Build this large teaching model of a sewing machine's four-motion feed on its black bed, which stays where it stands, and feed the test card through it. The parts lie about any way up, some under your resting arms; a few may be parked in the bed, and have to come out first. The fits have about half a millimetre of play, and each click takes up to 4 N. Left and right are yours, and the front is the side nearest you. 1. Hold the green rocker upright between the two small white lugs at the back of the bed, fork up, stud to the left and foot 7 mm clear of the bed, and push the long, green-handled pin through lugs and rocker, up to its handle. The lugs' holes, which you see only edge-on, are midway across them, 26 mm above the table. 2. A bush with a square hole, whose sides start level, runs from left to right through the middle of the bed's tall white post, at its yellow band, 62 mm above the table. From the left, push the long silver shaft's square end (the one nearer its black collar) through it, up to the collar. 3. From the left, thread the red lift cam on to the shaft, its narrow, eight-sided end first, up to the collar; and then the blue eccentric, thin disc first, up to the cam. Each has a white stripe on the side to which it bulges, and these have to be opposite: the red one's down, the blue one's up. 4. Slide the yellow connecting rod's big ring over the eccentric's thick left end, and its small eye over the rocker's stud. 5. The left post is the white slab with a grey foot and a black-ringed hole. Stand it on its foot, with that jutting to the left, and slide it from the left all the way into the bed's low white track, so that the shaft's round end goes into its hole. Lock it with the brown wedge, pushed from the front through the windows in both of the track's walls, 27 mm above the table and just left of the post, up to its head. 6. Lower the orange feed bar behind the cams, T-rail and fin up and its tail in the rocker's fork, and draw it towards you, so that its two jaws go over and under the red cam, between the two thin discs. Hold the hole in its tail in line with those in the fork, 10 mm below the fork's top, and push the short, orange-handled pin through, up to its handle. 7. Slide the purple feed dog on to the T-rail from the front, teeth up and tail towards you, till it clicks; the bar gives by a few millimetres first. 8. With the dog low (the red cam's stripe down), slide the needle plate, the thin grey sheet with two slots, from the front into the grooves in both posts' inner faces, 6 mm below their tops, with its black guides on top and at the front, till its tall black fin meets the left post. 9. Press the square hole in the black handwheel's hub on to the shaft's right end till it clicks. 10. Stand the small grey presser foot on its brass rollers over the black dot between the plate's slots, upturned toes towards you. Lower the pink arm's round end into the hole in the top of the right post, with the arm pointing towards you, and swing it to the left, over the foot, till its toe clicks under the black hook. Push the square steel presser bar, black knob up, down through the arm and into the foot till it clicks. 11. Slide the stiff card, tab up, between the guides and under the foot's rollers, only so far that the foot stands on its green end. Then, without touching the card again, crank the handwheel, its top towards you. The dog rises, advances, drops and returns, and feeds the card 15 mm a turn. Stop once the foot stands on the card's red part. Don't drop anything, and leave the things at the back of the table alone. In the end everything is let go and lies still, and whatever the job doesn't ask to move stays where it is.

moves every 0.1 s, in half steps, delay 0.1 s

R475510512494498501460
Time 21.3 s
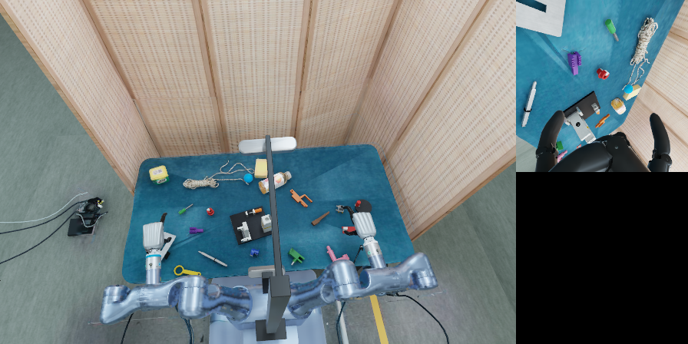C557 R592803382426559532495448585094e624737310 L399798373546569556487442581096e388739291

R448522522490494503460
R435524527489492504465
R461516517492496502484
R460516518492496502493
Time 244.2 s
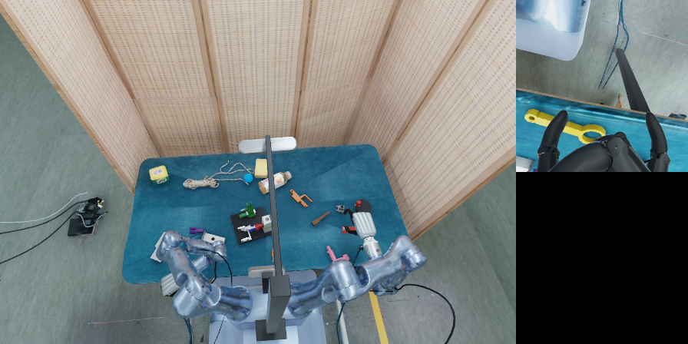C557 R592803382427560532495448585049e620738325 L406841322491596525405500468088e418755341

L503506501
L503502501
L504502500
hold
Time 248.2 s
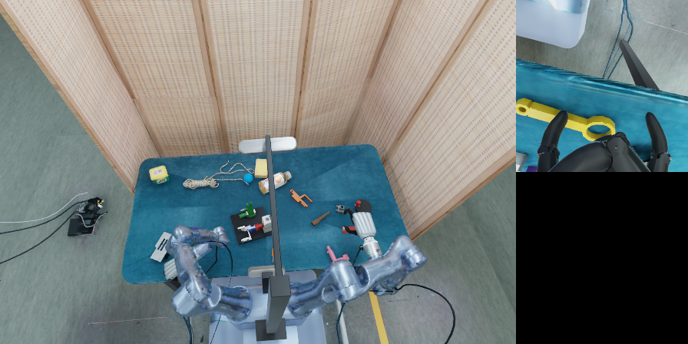C557 R592803382427560532495448585049e620738325 L405845339491596525405499468088e427755346

L502504512
L503504514
L500500500500500500500
L500500500
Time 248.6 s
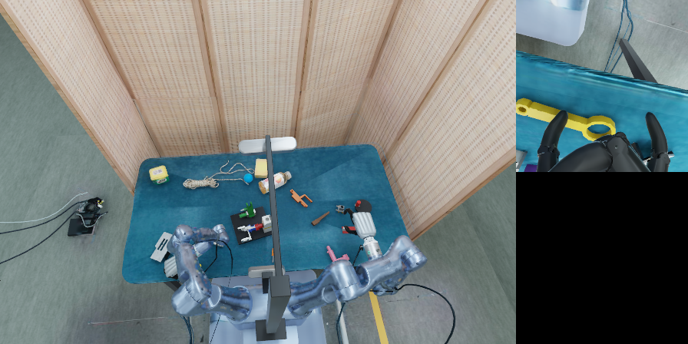C557 R592803382427560532495448585049e620738325 L405845341491596525405499468088e428755346

hold
L497500504
hold
hold
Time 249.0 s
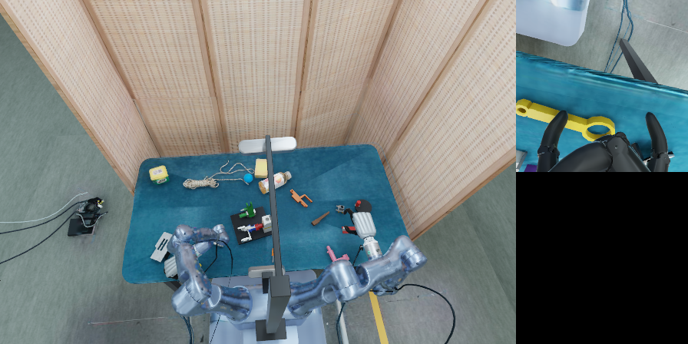C557 R592803382427560532495448585049e620738325 L405845341491597525405499468088e427754346

L501478497500504500460
L500458496502506499460
L497464502503520498472
L495484507505534497493
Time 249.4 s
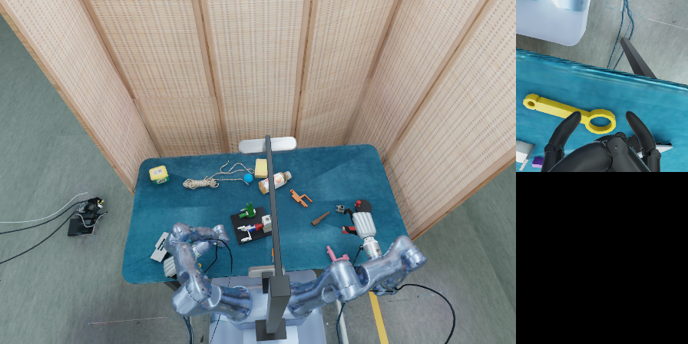C557 R592803382427560532495448585049e620738325 L405840341493596527403500475048e425751347

L498494508505540497500
L498496508505538497500
L496496509505538497500
L496496509505540497500
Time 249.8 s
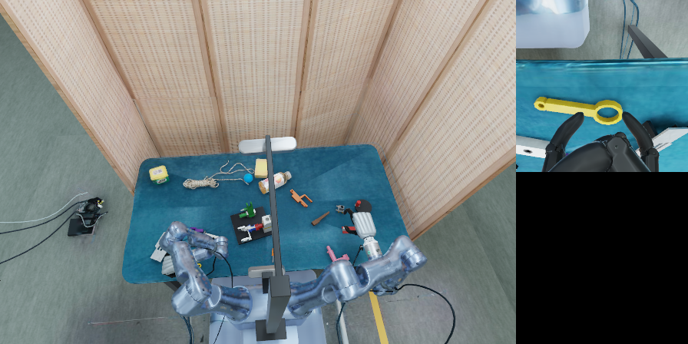C557 R592803382427560532495448585049e620738325 L405839342502595531400503499044e423749347

L496496509505540497500
L498498508504540495500
L498496508505540497500
L497496506505538497500
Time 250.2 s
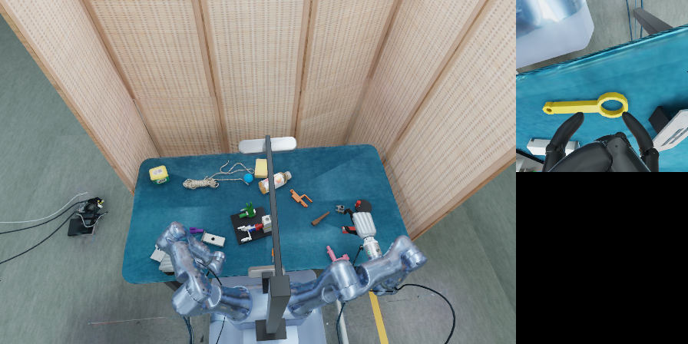C557 R592803382427560532495448585049e620738325 L405839345515593532405505531044e422749346

L497496506505540497500
L497498506505540497500
L497498506505540497500
L499498507505540497500
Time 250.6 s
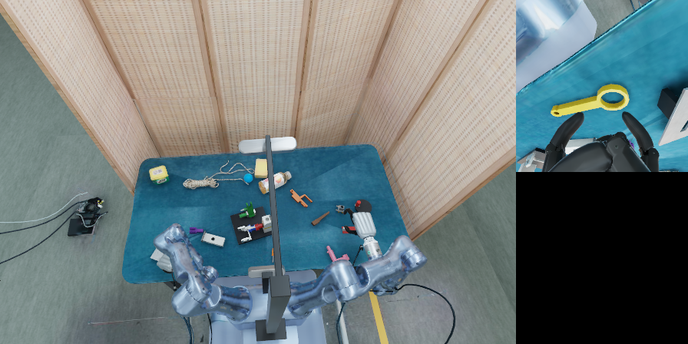C557 R592803382427560532495448585049e620738325 L405838346525592531416505554044e421750345

L499496507505540497500
L499498507504540495500
L497498506505540497500
L498496505505538497500
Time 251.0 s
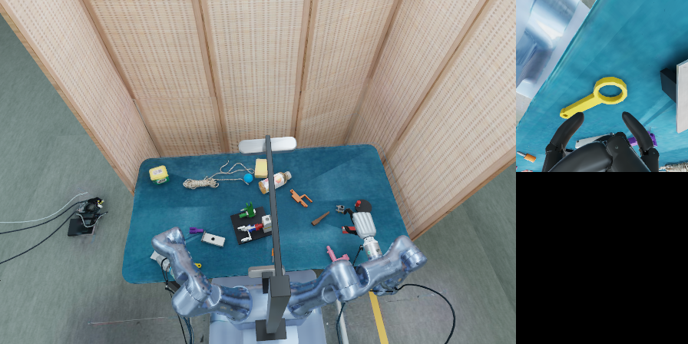C557 R592803382427560532495448585049e620738325 L404838348536590526434505575044e420752344

L499496507505538497500
L498496508507540496500
L498498508507540496500
L499498507505540497500
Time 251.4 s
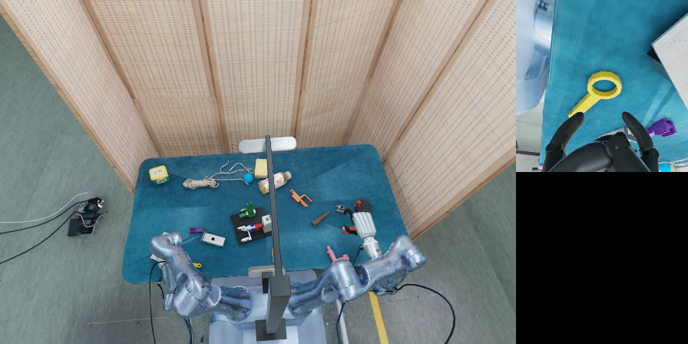C557 R592803382427560532495448585049e620738325 L404837350545587517461502592044e417755340

L504504507503528498500e476502481
L506510503502518499500e479500482
L505510504503512496500
L504510503502512499500
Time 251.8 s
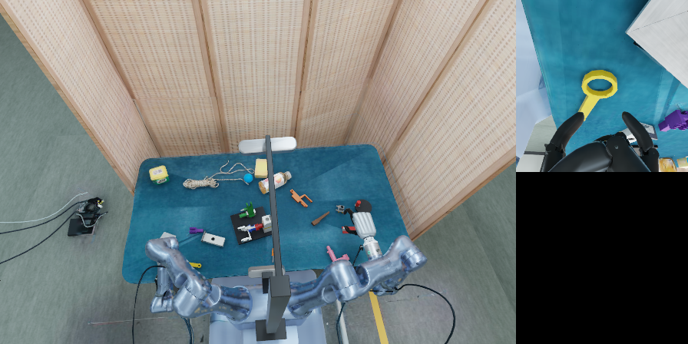C557 R592803382427560532495448585049e620738325 L405838351549587512475500597044e415756337

L505512502502510499500
L507510501502508499500
L502506499
Le491494496
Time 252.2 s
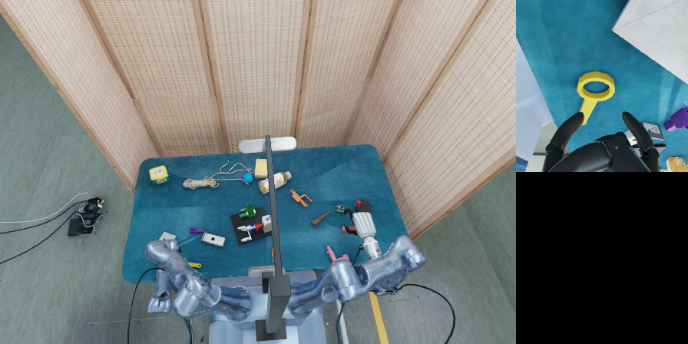C557 R592803382427560532495448585049e620738325 L406840351550586510482499598043e414758336

Le492492498
hold
hold
hold
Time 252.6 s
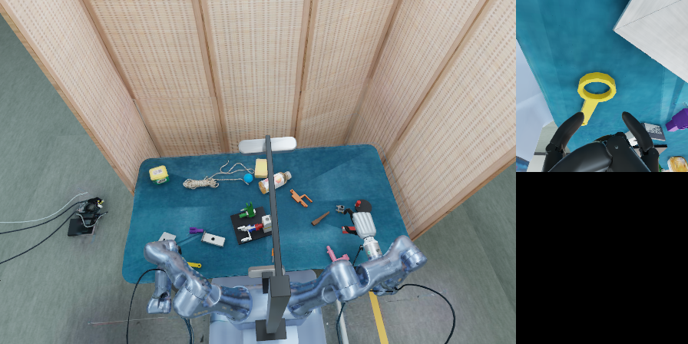C557 R592803382427560532495448585049e620738325 L406840351550586510482499598043e413758335

L498504497500512500500
L501508493500526500500
L501512490498534501500
L504514491497536499500
L504512491497534499500e478500478
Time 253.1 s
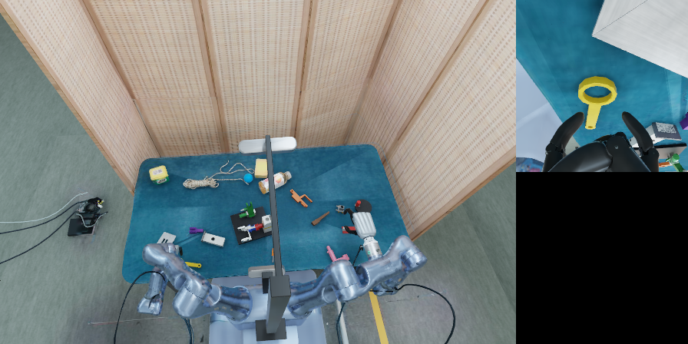C557 R592803382427560532495448585049e620738325 L406841350550586501500499600043e412759333

L503512489500534500500e477498476
L497506495500520500500
L498502497
hold
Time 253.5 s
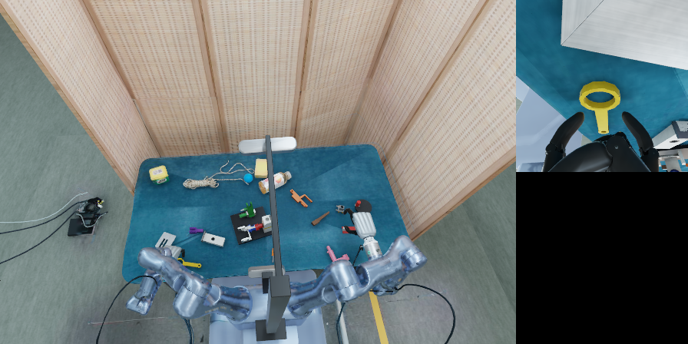C557 R592803382427560532495448585049e620738325 L406843349550586491518500598043e409759330

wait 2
L503504498
L508508498
L511512499
L511514499
L510514497
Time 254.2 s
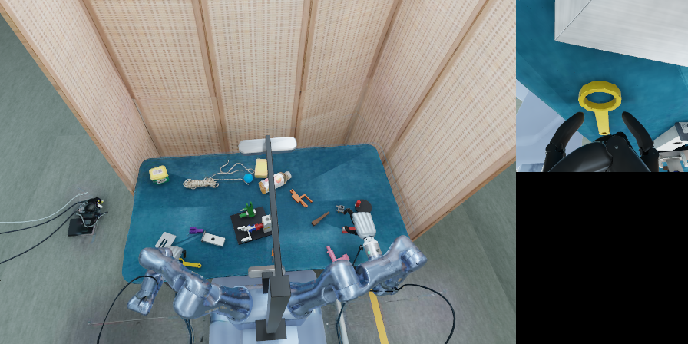C557 R592803382427560532495448585050e620738325 L408845349550586490519500598043e410760330

L510512497
L506514499
L502516499e494502490
L501516497e491502489
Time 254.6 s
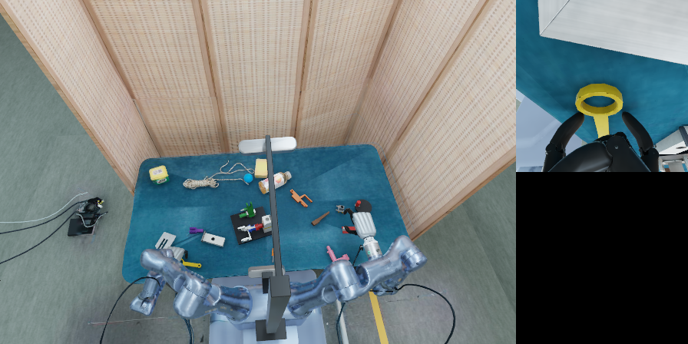C557 R592803382427560532495448585050e620738325 L409847349550586491519500598043e410761329

L501512497
L501510497
L500500500500500500500
hold
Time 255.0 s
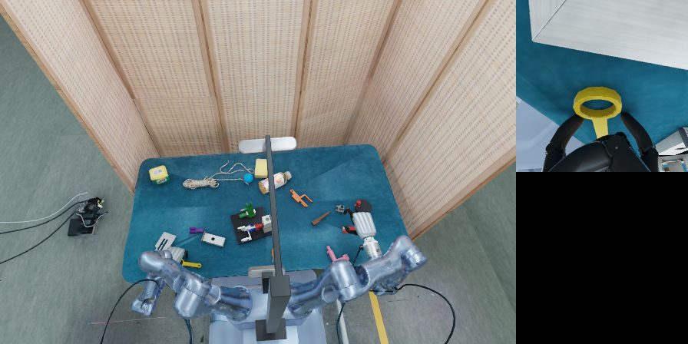C557 R592803382427560532495448585050e620738325 L409848349550586492519498598042e409761328

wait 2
L500502500500500500460
L500500500500500500460
L500500500500500500489
L500500500500500500489
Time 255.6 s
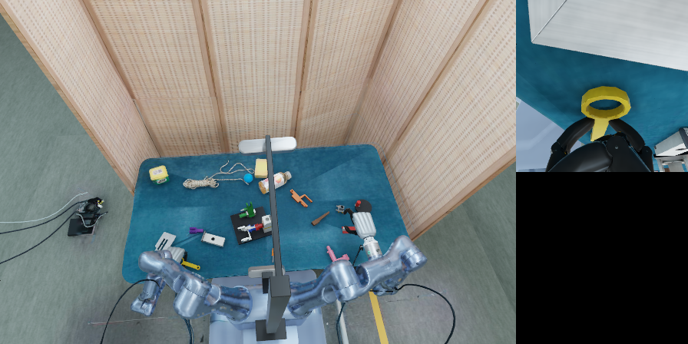C557 R592803382427560532495448585050e620737325 L409848349550586491519499598015e409761328

L500500500500500500489
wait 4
R482478533486502508476 L500476500
R463454566474504515476 L500454500
R457436583472504516490 L503428510503502501490
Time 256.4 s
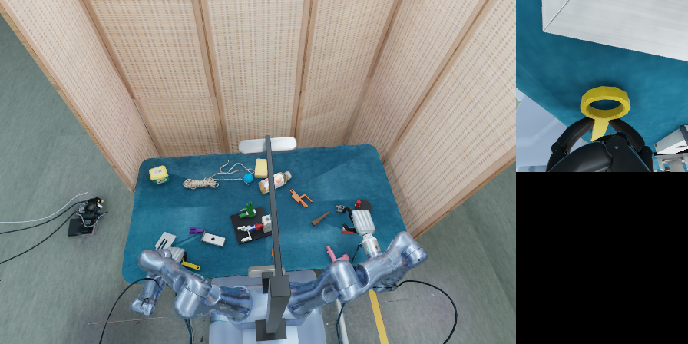C557 R589800386424559529498455589036e619731328 L409845348550586491519499598016e409759329

R459440582470506516500 L508416514504502503490
R457442579469506515500 L528418542511510503490e495436537
R452442575469504515500 L549428564516516505490e503436537
R439440555469504515500 L561432576518516504490
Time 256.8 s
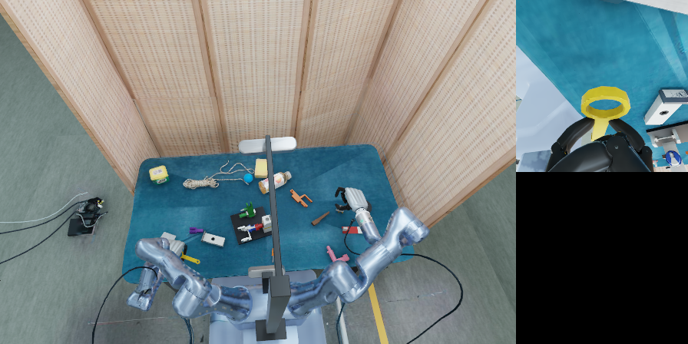C557 R579786404417553518507478597029e608703335 L415828355547588493525494597016e410748337

R426440539469506515500 L560434574518516504490
R427450520474504515500 L551444563516514505490
R434458509479504512500 L543452554514512504490e505446518
R440466503481504511500 L539456549512512505490e496440509
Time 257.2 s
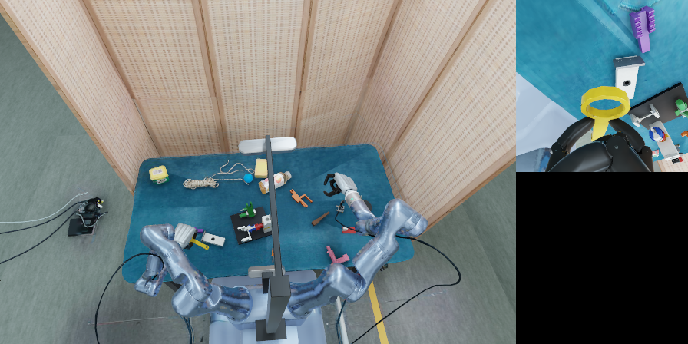C557 R567777409413548512512496599029e599687333 L424818367544590498535486593016e414740344

R461476503489502509500 L522470531507506501490
R461476503488502507500 L523470526508508502490
R452470504483504510500 L533460530512512505490
R437458505482502512500 L541448541514514504490e506452506
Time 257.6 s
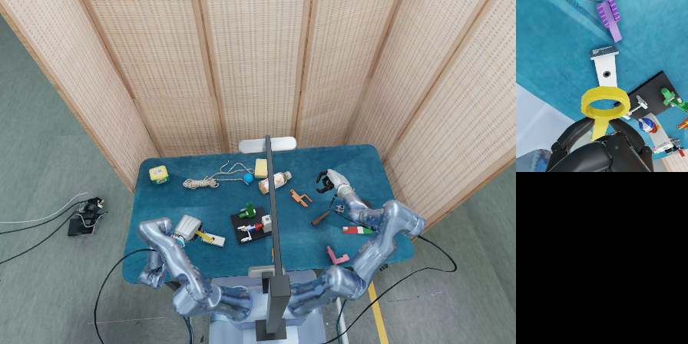C557 R557772410411544509514508599029e594681330 L430812374541591501541481589016e414732346

R464476502488502507500 L523468526508508502490e491460496
R449468499483504510500 L531452526514512504490
R429454496472506516500 L548430533520518507490
R405434493470504521500 L562410546524524507490
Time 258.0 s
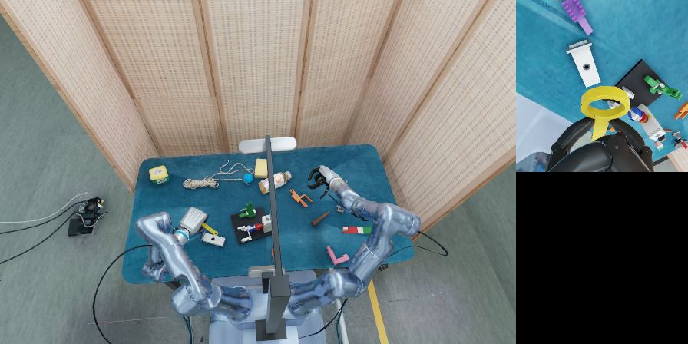C557 R547765410408539506516522596029e586675328 L437802380538592506550474583015e416723347

R408440487469504519500 L560412542523524508490e517426497
R411442483469504517500 L564416542523522508490e516426491
R412444482468504516500 L570420544522520506490
R425460484475502512500 L564436538517518506490
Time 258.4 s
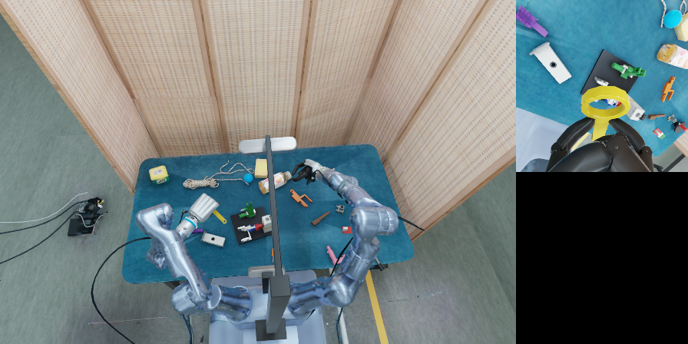C557 R529752409403526504515545588029e570669325 L450785389534593515564465568015e421710348

R435476486482498508500 L556448531515514506490
R441482489485500506500 L550456529512512505490
R462490494490500503500 L530472517508508502490
R488500495 L529472518508508502490
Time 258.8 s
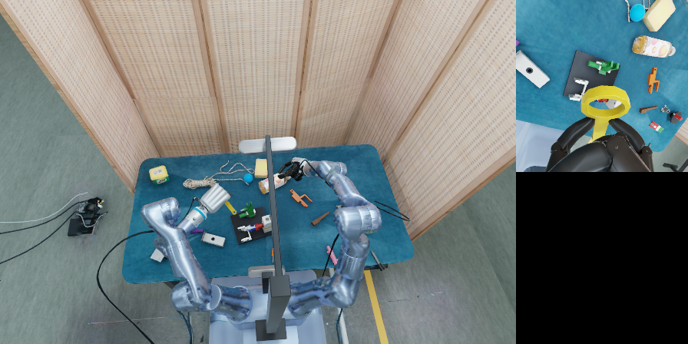C557 R516746407402520501513556582029e561669326 L461775394533592520572462558015e428702348

L541462525510510506490
L553452530514512504490
L531470519508506502490e510478492
L530472517508506502490e509478491
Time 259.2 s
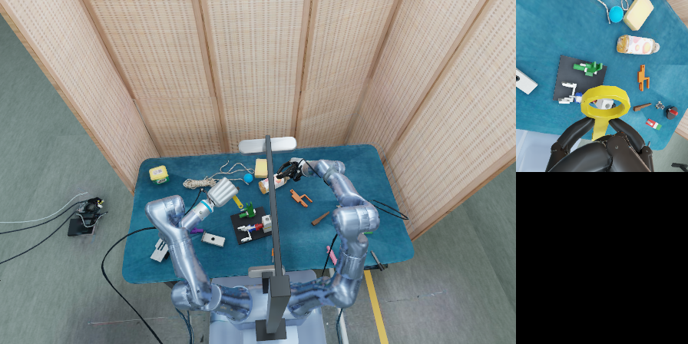C557 R516746406402520501513557581029e560669326 L469768399532592525577460550015e433696347

L540462523511510503490
L554452527514514504490
L530470517509508504490
L531468515509508504490
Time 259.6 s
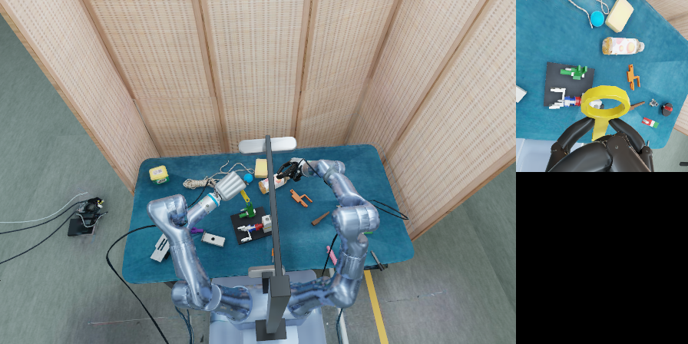C557 R516746406402520501513557581029e560669326 L477761403531590529581459542015e436692345

L541460521510510506490
L552448524514512504490
L531468515508506502490
L531468515508508502490
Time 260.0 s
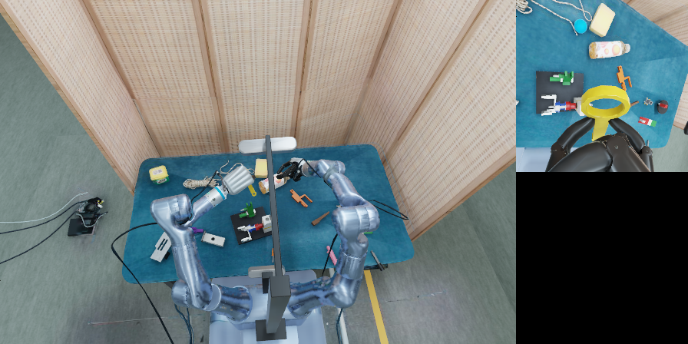C557 R516746406402520501513557581029e560669326 L485754406531589533585459533015e440688343

L540460519511510503490
L549452518514512504490
L535468513509508504490
L526474513508506502490
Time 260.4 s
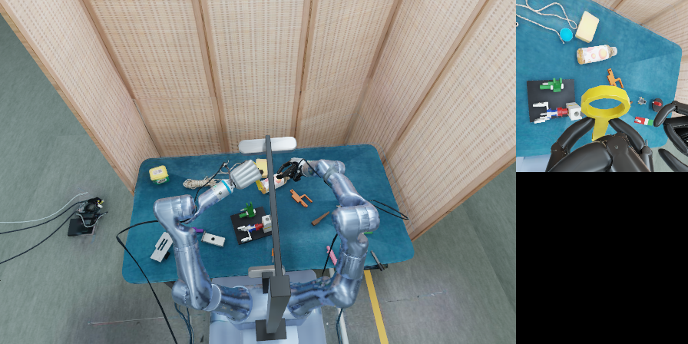C557 R516746406402520501513557581029e560669326 L493746409531588537588459523015e444685342

L525476511505506502490
L525476509505506502490
L520480507505506502490
L516484507505504502490
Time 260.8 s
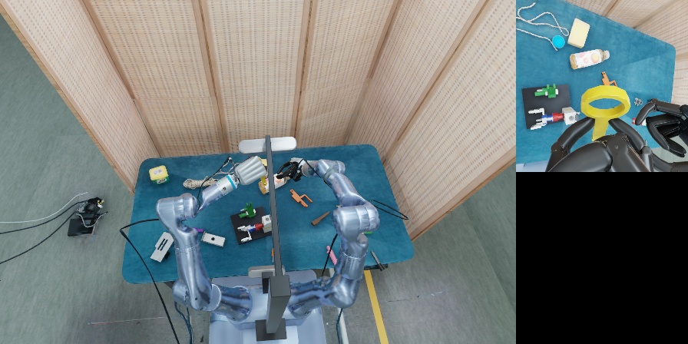C557 R516746406402520501513557581029e560669326 L497742411531587539589459519015e446683341

L513486507
L514488504503504501490
L512488505
L512490505503504501490
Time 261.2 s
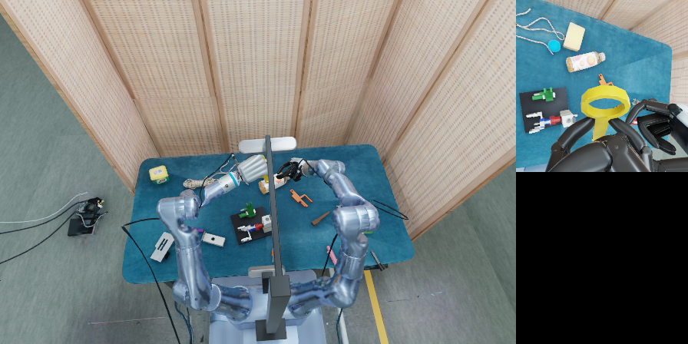C557 R516746406402520501513557581029e560669326 L500740412531586541590460515015e447683340

L511490503
L508494502
L504498500
hold
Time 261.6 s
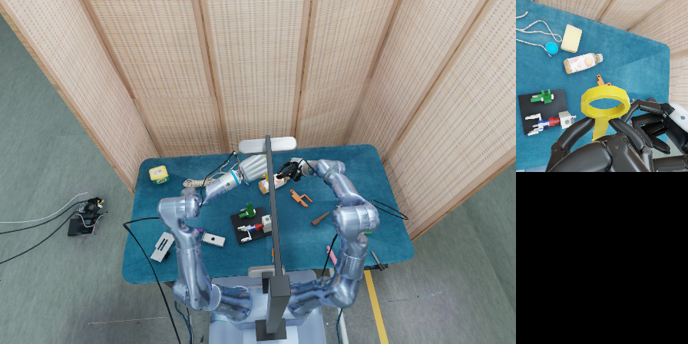C557 R516746406402520501513557581029e560669326 L501738413531586541591460514015e447682340

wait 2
R493500499
R488502500498502501500
R486502499
R486502499
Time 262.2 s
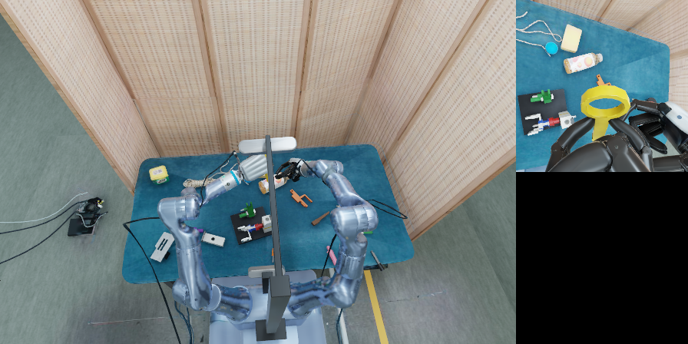C557 R514747406402520502513558580029e559669327 L502738413531586541591460514015e447682340

R486502499498502501500
R488502500
R490502499
R488502500
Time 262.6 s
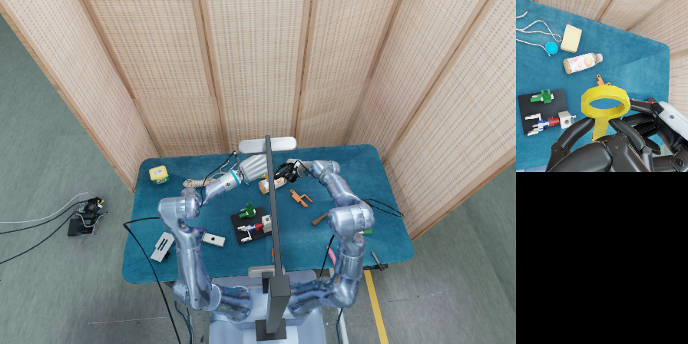C557 R512747406402519502513559580029e557669327 L502738413531586541591460514015e447682340

R486502499498502501500
R486504499
R486504499498502501500
R491502500
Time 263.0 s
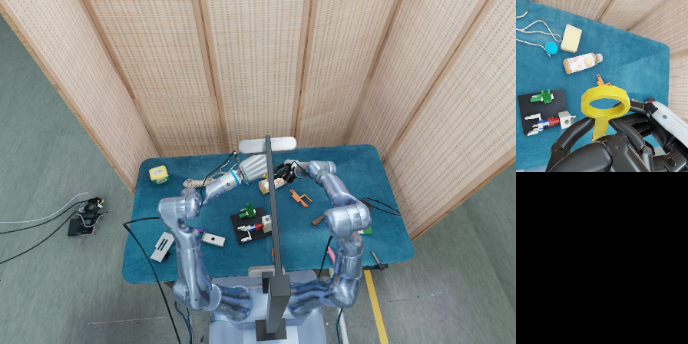C557 R509748406402519503514560579029e555669327 L502738413531586541591460514015e447682340

R489500501
R487500501
R484500500
R491500500
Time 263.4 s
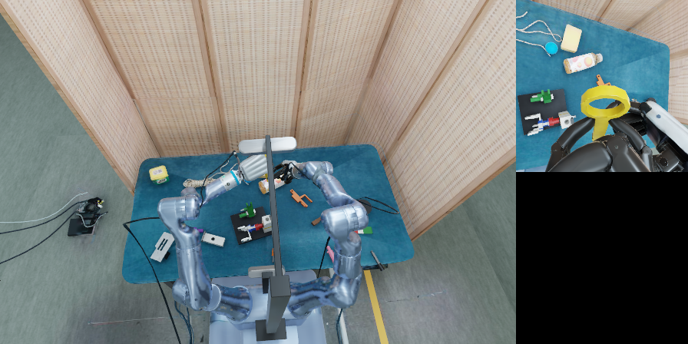C557 R507748406402519504514560578029e554670327 L502738413531586541591460514015e447682340

hold
hold
hold
hold
R500500500500500500471
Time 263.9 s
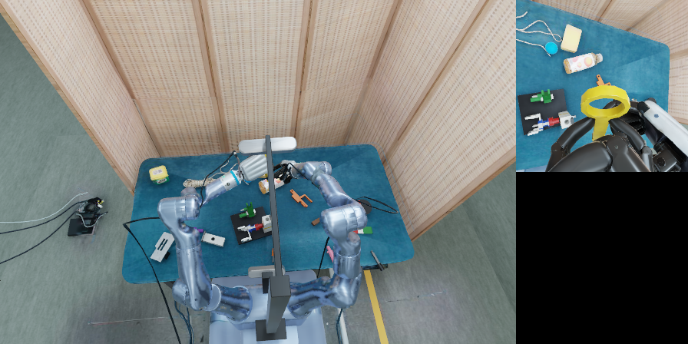C557 R506748406402519503514560579029e553670327 L502738413531586541591460514015e447682340

R500498500500500500471
hold
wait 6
L500500500503500501525
L500500500503500501525
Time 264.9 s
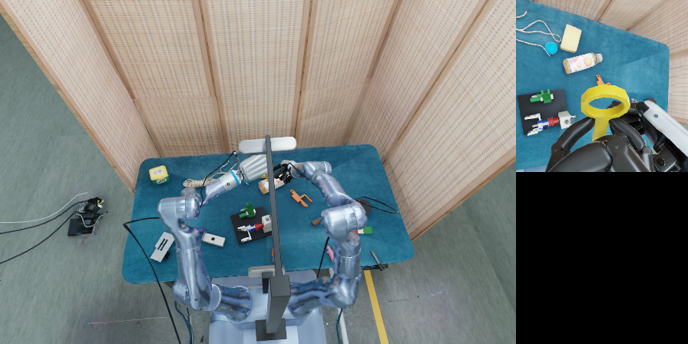C557 R506748406402519503514560579009e553670327 L502738413531585542591460514016e447682340

L500502500500500500516
L500502500500500500505
hold
hold
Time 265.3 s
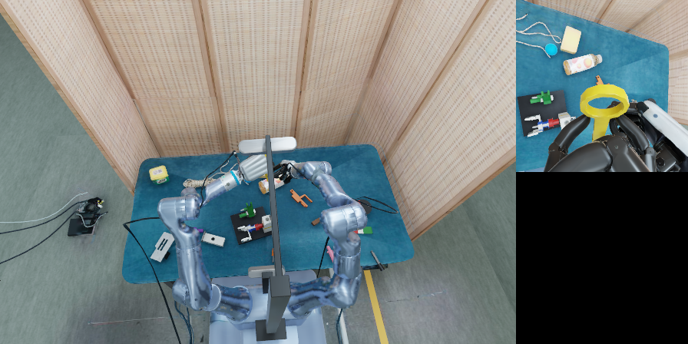C557 R506748406402519503514560579009e553670327 L502738413531585542591460513029e447682339

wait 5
L497488483
L494476464
L482464451
L472462445
L478472464
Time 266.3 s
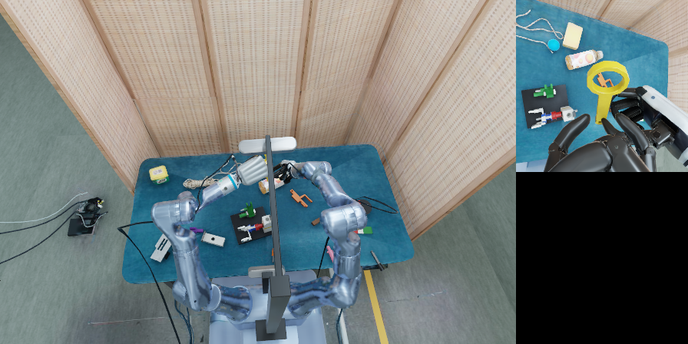C557 R506748406402519503514560579009e553670327 L499734405531585542591460514029e445678334

L463484475
L442494477
L438494479
L440494478
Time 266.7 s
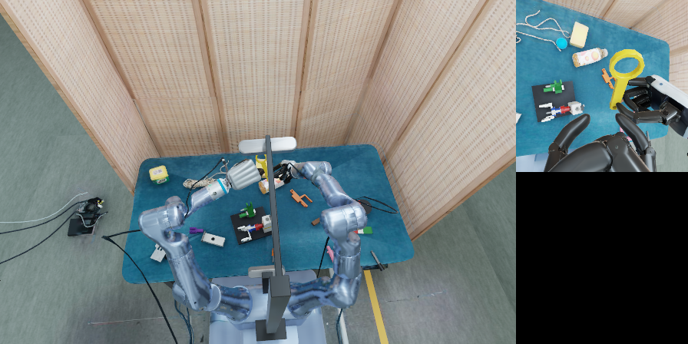C557 R506748406402519503514560579009e553670327 L491731400531585542591460513029e439675329

L439494477
L441494480
L465494487
L472496490
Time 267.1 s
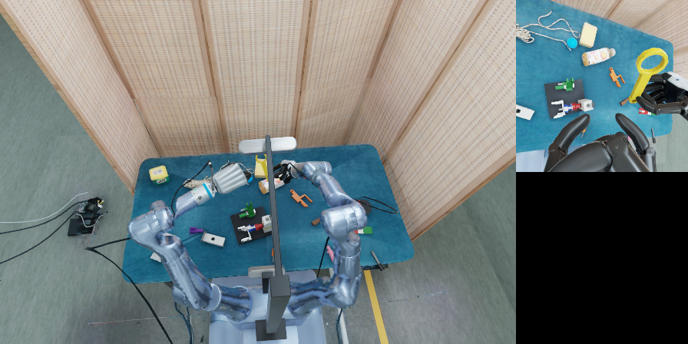C557 R506748406402519503514560579009e553670327 L480730395531585542591460514029e433674326

L471498489
L469498490e479500487
L475496491e481500486
L481496495
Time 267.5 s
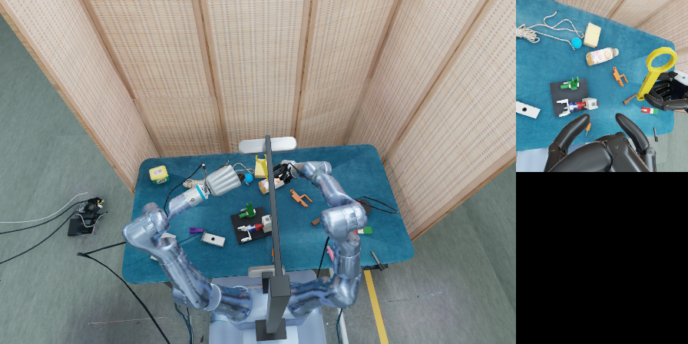C557 R506748406402519503514560579009e553670327 L475730393531585542591460513029e430674324

L484498495
L484498493
L483498494
L485498494
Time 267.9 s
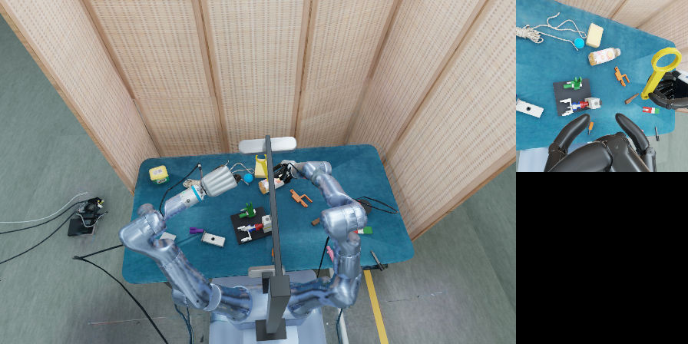C557 R506748406402519503514560579009e553670327 L472729392531585542591460513029e428674323

L489500497
L494500497
L496500497
hold
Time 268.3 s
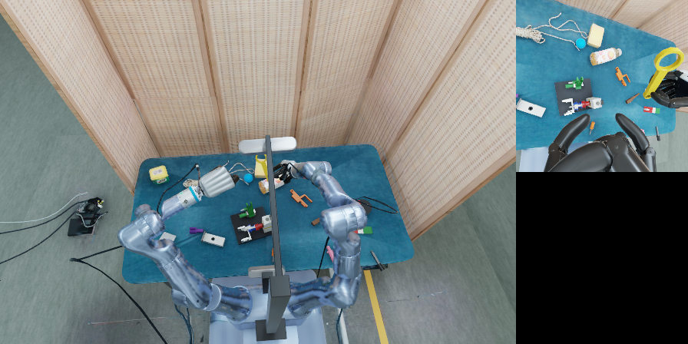C557 R506748406402519503514560579009e554670327 L470729392531585542591460513029e428675323

hold
R497500504508498507496 L502504503485496490496
R497498506519496514496 L509506509475490480500
R495494507524496519496 L512508514474488478500
R494490510525496520496 L516508512471490477500
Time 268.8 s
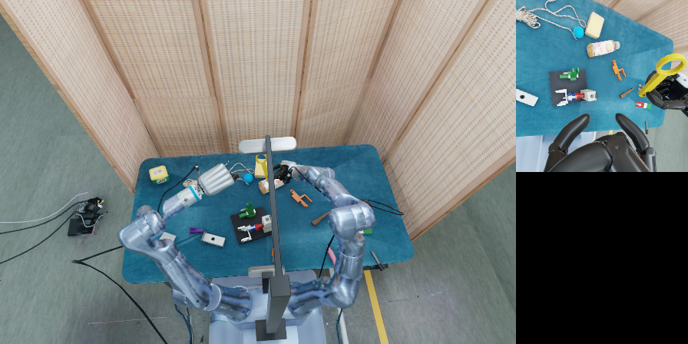C557 R506749406401513502508554584009e560670328 L471730393538586534586453522029e428674323

R497492511525496520496 L514508513471488477500
R500494512522498520496 L516508512471488477500
R500492512522498520496 L515510510471490477500
R500492512524498519496 L513510511473490476500
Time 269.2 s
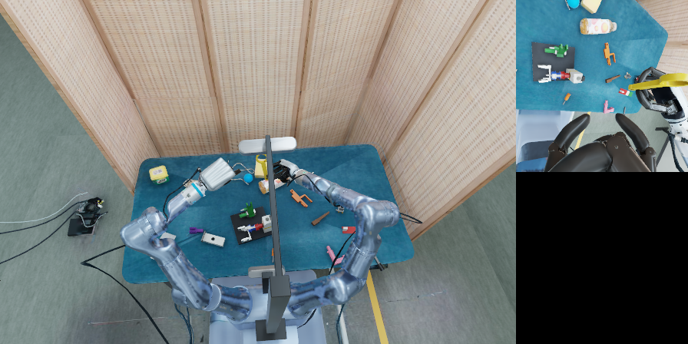C557 R504748407400497498497537593009e578675333 L474731395553583517573445541029e430674324

R503496510516500512496 L514510513471488477500
R502500503505500504496 L516510512471488477500
L515508510472488479500
R496502497 L515510510471488477500
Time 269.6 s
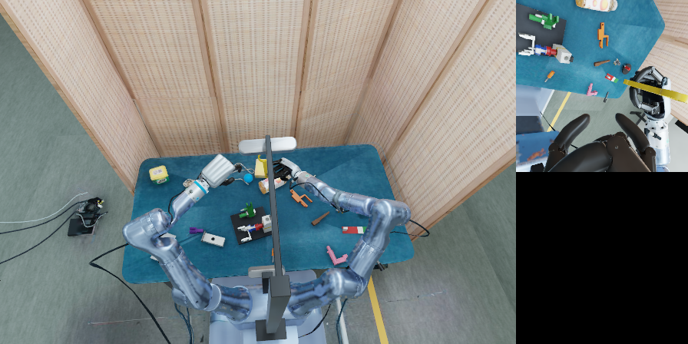C557 R505747409400492498496531595009e587681336 L477732397565575506559444559029e431674325

L513508511471490477500
L513510511471490477500
L514510513472488479500
L516510512471488477500
